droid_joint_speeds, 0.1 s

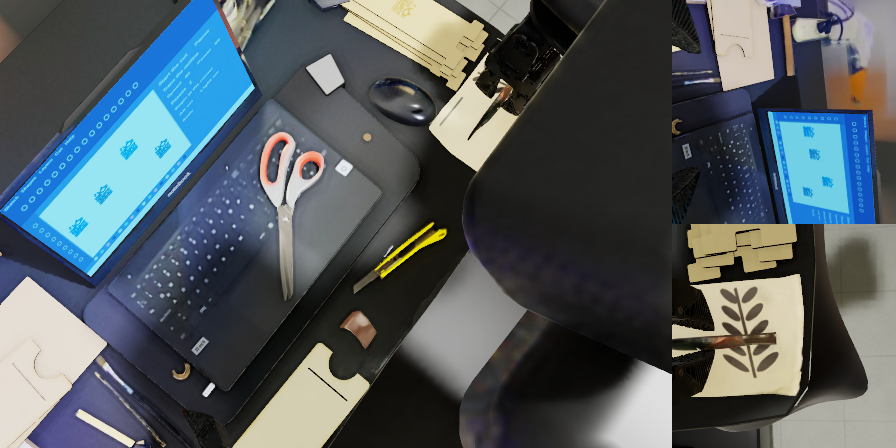R joints -64 -64 125 -116 158 -45 -11, 200 -331 21, 0 0 -100, -100 1 0, 19. L joints 55 7 28 -136 11 22 -31, 262 326 203, 78 -23 -58, -26 -96 3, 95. Camera 138 134 1007, 13 -16 -98, -77 -64 0

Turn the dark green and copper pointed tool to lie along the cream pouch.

[-0.01, 0.00, 0.00, 0.01, 0.01, 0.01, -0.03, 0.76, 0.00, 0.00, 0.00, 0.00, 0.00, 0.00, 0.00, 0.00]
